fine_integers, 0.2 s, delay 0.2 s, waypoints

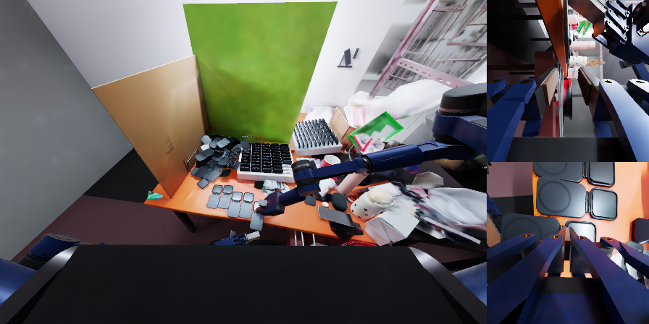R 310 -75 22, 20 39 -90, 97 -21 13, 0. L 197 -54 6, 31 -95 0, 0 0 100, 30. Base. Camera 21 -1 682, 68 1 -73, 0 -100 0
31028,-7513,2151,-22299,-18584,-6138,0,19659,-5448,565,15537,2453,2449,2959,0,0,0

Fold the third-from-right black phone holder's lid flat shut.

31129,-9743,5357,-22264,-18581,-5998,0,19714,-5431,561,15548,2296,2565,3044,-1,7,5
